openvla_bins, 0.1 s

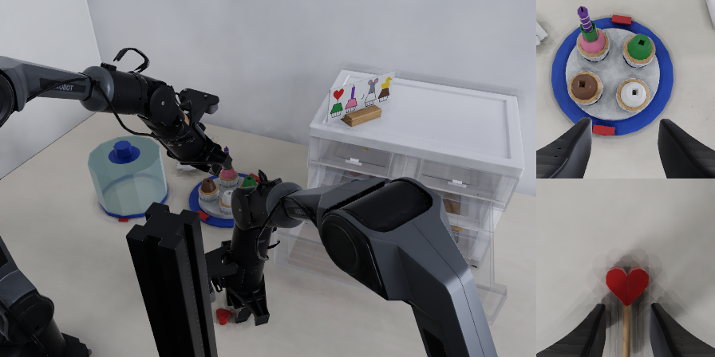R -52 218 760, -17 81 56, -39 -58 72, 29. L -116 -27 842, 27 42 87, 84 34 -42, 43. Camera 657, 0 -78 -62

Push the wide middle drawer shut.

127 126 127 128 128 128 80 128 129 128 128 128 129 116
